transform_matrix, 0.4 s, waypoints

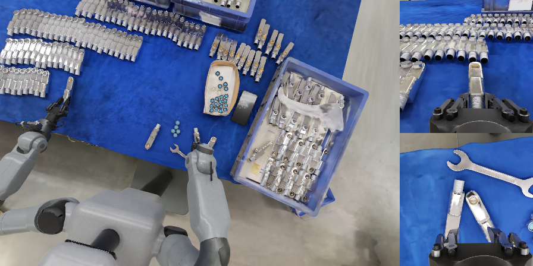R 376 -228 87, 16 0 -99, 4 100 1, 52. L 435 527 28, 86 9 -50, 10 -99 0, 29. Camera 398 -209 1053, 4 1 -100, 26 -97 0
right matrix: -0.986 0.045 0.162 0.376 0.045 0.999 -0.001 -0.228 -0.162 0.006 -0.987 0.087; gripper: 0.052
left matrix: 0.498 0.101 0.861 0.435 0.049 -0.995 0.089 0.527 0.866 -0.002 -0.501 0.028; gripper: 0.029

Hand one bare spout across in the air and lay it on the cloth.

right matrix: -0.963 0.261 0.062 0.366 0.260 0.965 -0.021 -0.269 -0.065 -0.004 -0.998 0.074
left matrix: 0.501 0.105 0.859 0.435 0.052 -0.994 0.092 0.528 0.864 -0.002 -0.504 0.019; gripper: 0.046
